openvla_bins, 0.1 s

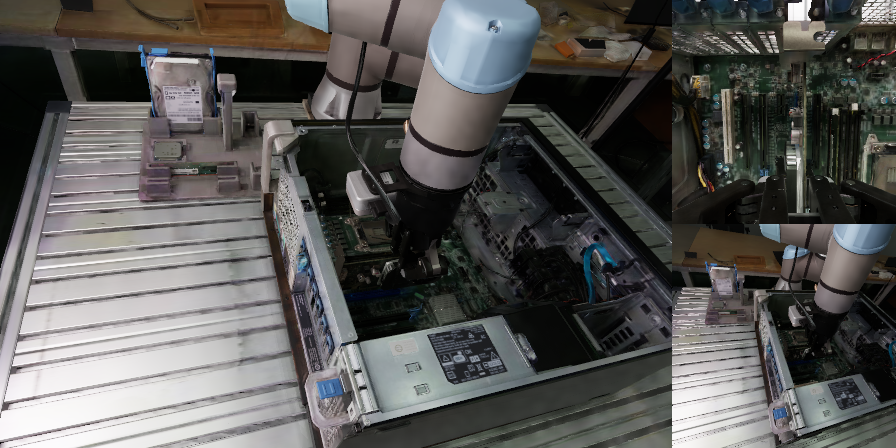R 84 59 532, -10 67 73, -27 -73 63, 15. Camera 513, 18 -66 -73

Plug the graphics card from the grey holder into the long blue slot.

127 128 128 128 128 128 0
